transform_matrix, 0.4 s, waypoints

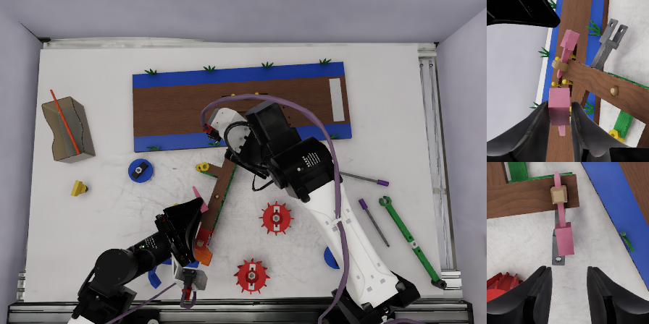R 414 -37 173, 22 40 -89, 90 -44 2, 28. L 299 79 193, 49 -86 -17, -57 -16 -81, 14. Camera 310 -6 841, 13 -1 -99, 0 -100 1
right matrix: 0.379 0.899 0.221 0.414 0.804 -0.438 0.403 -0.037 0.459 0.025 -0.888 0.173; gripper: 0.028
left matrix: -0.665 -0.565 0.489 0.299 -0.492 -0.162 -0.856 0.079 0.563 -0.809 -0.170 0.193; gripper: 0.014

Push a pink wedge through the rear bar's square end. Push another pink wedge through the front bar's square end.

right matrix: 0.821 0.378 0.429 0.401 0.385 -0.920 0.074 -0.035 0.423 0.104 -0.900 0.182; gripper: 0.056
left matrix: -0.668 -0.560 0.490 0.299 -0.490 -0.165 -0.856 0.079 0.560 -0.812 -0.165 0.193; gripper: 0.000
